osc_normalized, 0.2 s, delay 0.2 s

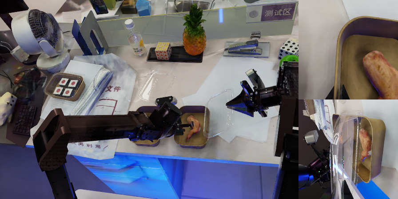R 357 -187 138, 4 91 -41, -6 -41 -91, 5. L 337 -3 30, 57 -16 -81, 1 -98 20, 2. Camera -121 -192 834, 55 31 -77, 18 -95 -24

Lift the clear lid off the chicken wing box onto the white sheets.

[0.004, -0.021, 0.013, 0.001, 0.001, -0.019, 1.00, 0.000, 0.000, 0.000, 0.000, 0.000, 0.000, 1.00]
